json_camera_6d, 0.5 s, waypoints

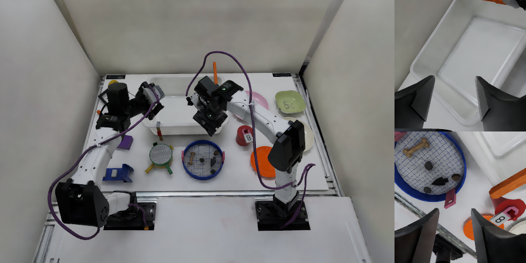R 64 -10 918, -21 36 91, 59 -70 41, 44. L -153 -122 876, 66 -42 62, 56 83 -3, 57. Camera 959, 0 -52 -85
{"right": {"position": [0.064, -0.010, 0.918], "rotation": [-0.784, -0.617, 0.070, 0.586, -0.698, 0.412], "gripper": 0.044}, "left": {"position": [-0.153, -0.122, 0.876], "rotation": [0.507, -0.363, -0.782, 0.555, 0.831, -0.027], "gripper": 0.057}}

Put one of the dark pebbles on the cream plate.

{"right": {"position": [0.027, 0.086, 0.978], "rotation": [-0.896, -0.441, 0.051, 0.410, -0.778, 0.476], "gripper": 0.044}, "left": {"position": [-0.153, -0.122, 0.876], "rotation": [0.507, -0.363, -0.782, 0.555, 0.831, -0.027], "gripper": 0.057}}
